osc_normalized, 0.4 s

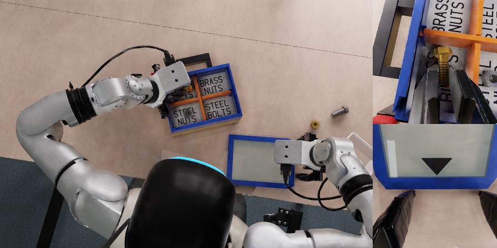R 215 -216 12, -4 15 -99, 97 22 0, 67. L 278 90 57, 41 -51 -76, -77 -63 2, 10. Camera 56 7 920, 17 6 -98, 30 -95 0

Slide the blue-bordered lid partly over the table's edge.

[0.031, 0.011, 0.022, -0.027, -0.028, -0.016, -0.64, 0.000, 0.000, 0.000, 0.000, 0.000, 0.000, 1.00]
